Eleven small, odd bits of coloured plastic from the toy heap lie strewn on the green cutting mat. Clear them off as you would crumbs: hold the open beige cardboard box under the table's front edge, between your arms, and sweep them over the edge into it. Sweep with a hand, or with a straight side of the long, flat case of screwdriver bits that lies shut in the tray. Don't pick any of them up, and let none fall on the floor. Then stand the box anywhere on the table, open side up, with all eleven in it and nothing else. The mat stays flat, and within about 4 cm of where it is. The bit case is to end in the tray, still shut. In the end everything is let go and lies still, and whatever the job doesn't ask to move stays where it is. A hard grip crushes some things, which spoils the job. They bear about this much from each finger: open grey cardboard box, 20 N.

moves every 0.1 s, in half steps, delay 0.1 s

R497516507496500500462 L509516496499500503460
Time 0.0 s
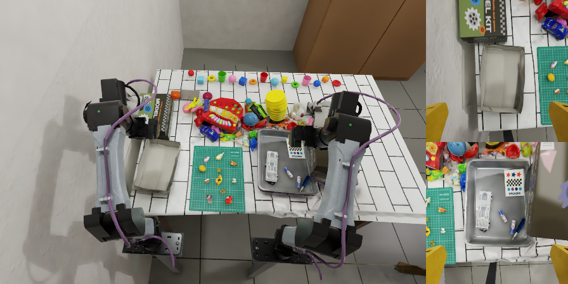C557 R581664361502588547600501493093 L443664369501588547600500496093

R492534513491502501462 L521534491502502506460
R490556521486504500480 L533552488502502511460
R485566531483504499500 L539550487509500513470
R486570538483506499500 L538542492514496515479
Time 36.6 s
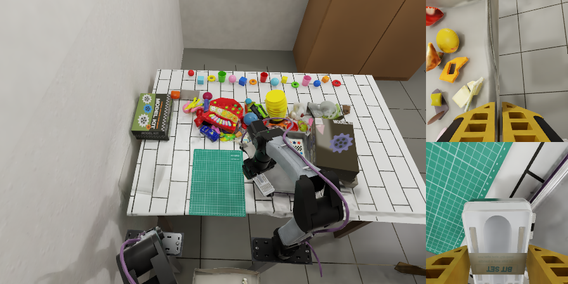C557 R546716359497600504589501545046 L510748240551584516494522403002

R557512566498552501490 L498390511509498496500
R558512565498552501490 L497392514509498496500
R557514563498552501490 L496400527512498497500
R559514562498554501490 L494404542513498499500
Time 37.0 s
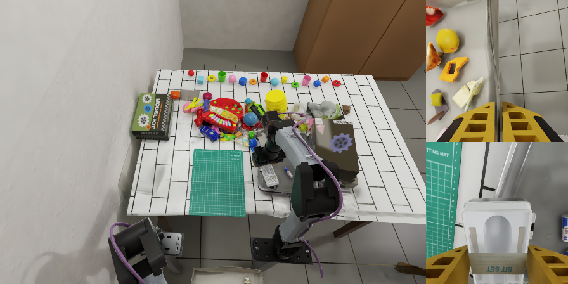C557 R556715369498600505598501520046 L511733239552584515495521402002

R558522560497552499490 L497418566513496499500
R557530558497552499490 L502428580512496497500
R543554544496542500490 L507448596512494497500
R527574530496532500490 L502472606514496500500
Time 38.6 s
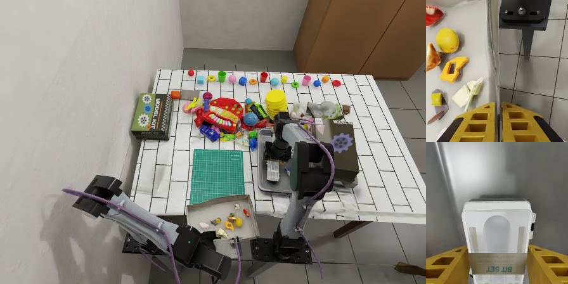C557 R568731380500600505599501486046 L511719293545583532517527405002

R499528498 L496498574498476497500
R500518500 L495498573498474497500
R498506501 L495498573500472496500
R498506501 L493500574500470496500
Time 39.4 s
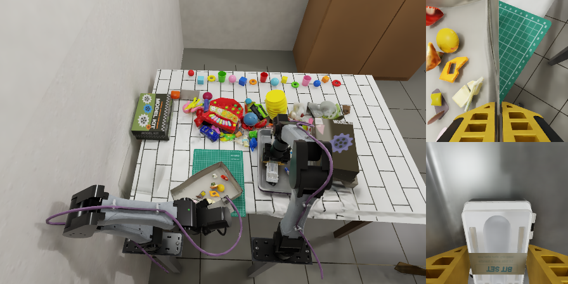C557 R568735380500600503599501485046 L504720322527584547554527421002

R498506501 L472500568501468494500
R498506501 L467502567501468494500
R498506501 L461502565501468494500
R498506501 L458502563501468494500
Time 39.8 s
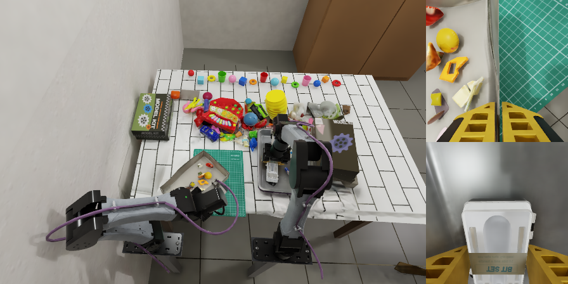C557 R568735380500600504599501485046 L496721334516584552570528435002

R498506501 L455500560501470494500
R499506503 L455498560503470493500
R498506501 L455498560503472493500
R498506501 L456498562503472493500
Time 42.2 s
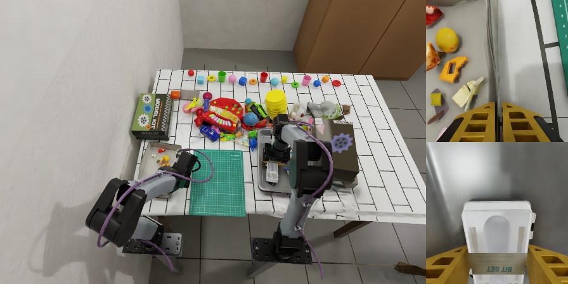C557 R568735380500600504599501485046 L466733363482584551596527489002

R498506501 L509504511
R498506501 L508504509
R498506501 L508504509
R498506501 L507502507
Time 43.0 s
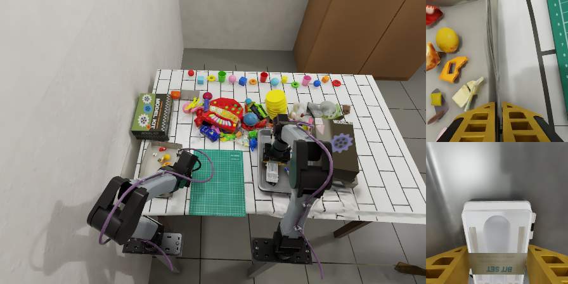C557 R568735380500600504599501485046 L467734365483583553596527490002

R498506501
R498506501501500502514 L500500500500500500513
R498506501501500502510 L500500500500500500513
R498506501500500500509 L500500500500500500508
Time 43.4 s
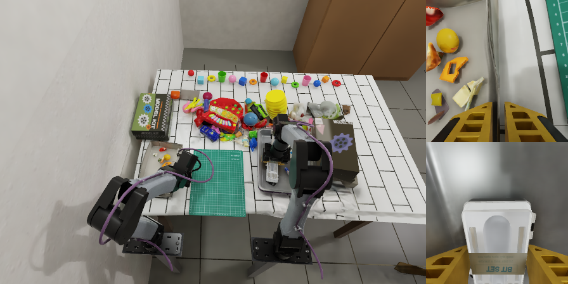C557 R568735380500600504599501484051 L467734365483583553596526489011

hold
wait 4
R499476498 L503484486
R499456498 L506468477
R499430498 L508446461
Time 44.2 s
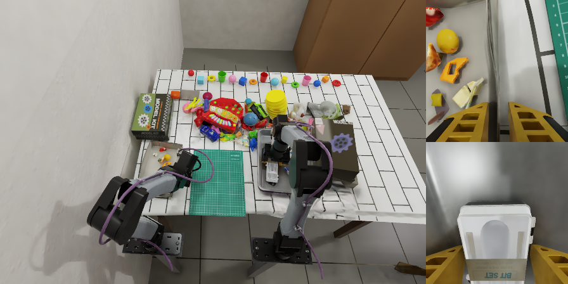C557 R568736380500600504599500484056 L467734365483583553596526489015

R498406497 L510428453
R497394492 L506422451499494503500
R497388485 L501424454499492506500
R498394482 L491438456497490507500
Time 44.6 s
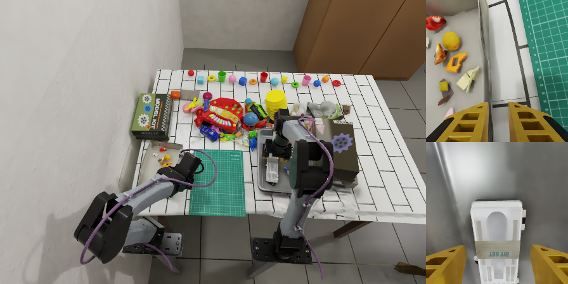C557 R568730382500600503599500484056 L471726360488583555596524485015

R500404481 L486448459495488508500
R499428479 L482462471498488508500
R498446482 L482472483500490507500
R496456483 L482478490502490506500
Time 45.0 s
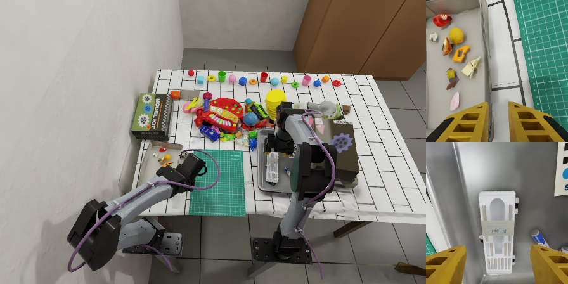C557 R568720381500600503599500484056 L473719354487584553596525485015

R498458489 L485478495503492505500
R498458494507500500500 L487476499505492504500
R498458494508500502500 L488476500507492503500
R498462497508500502500 L492478503506494501500
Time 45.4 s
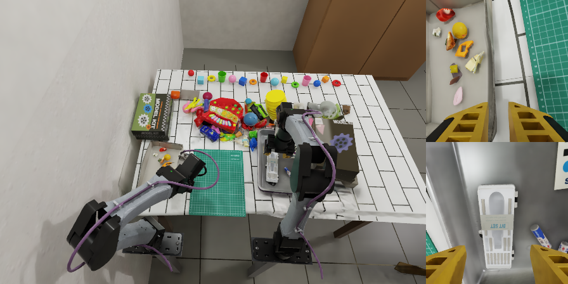C557 R568719380500600501599500484056 L471719353485584552596526486015

R499474498 L496486500
R500490500 L497494499
hold
R499506498
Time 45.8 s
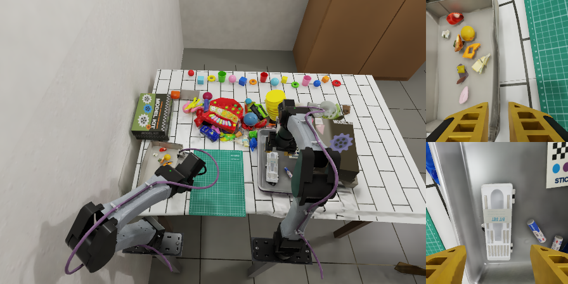C557 R568714380500600505599500484056 L470716354482583553596527489015

R498506501
R498506501
R498506501
R498506501
R501506502
R501506502
R501506502
R501506502
R501506502
R501504502
R501504502
R501504502
R501504502
R500504500
R501504502
hold
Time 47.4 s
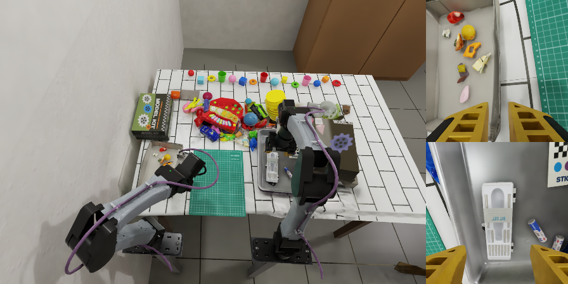C557 R568714379500600505599501484056 L470716353482583553596527490015

hold
hold
hold
hold
hold
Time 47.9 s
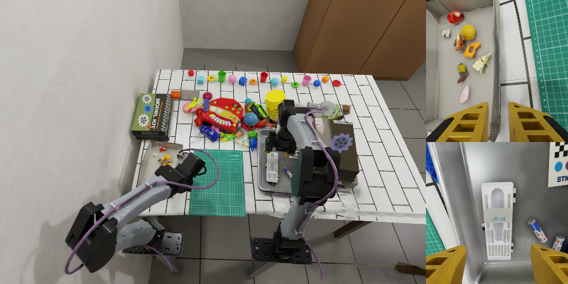C557 R568714379500600504599501484056 L470716353482583553596527490015

hold
hold
hold
hold
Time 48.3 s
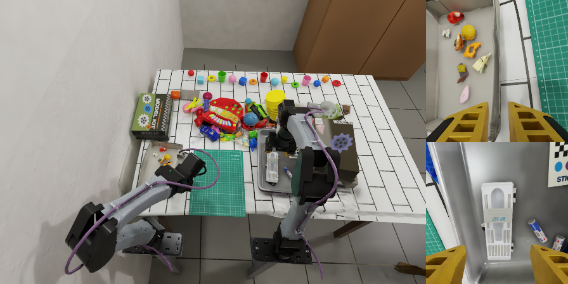C557 R568714379500600504599501484056 L470716353482583553596527490015

hold
hold
hold
hold
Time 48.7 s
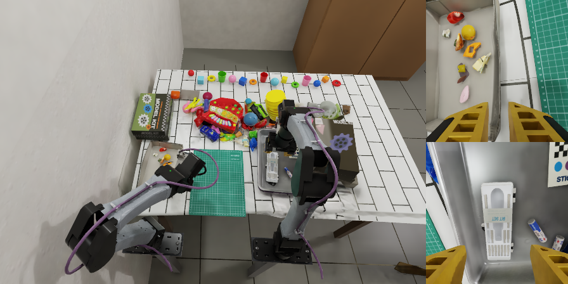C557 R568714379500600504599501484056 L470716353482583553596527490015

done
